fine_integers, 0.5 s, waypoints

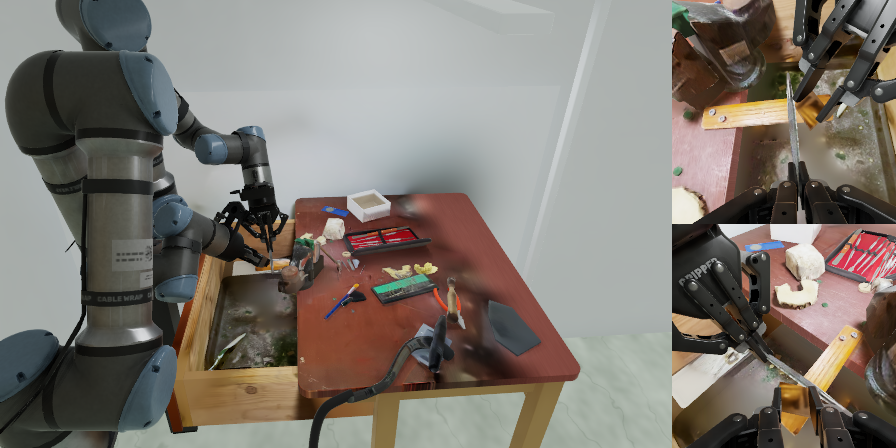R 324 179 26, 53 47 -71, 66 -75 0, 27. L 346 247 15, 11 -52 -84, -99 0 -13, 5. Camera 386 -820 742, 11 84 -53, 99 -12 1
32404,17896,2628,-25029,-9443,-10395,2738,34564,24661,1508,19159,-19906,6787,543

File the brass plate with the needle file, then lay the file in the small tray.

32406,17896,2629,-25029,-9443,-10395,27,34516,23062,1432,19128,-19896,6775,37
